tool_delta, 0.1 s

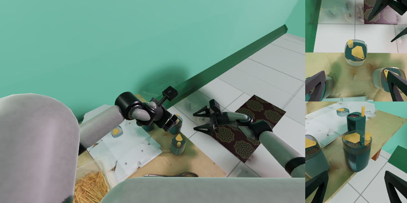R 201 562 416, -92 37 14, 15 1 99, 78. L 63 490 390, 54 73 42, 63 -2 -77, 86. Base. Camera 653, 0 72 69, 100 0 0

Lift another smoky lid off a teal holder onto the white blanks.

R476498518500500500501 L529497521499495500500 B500500500
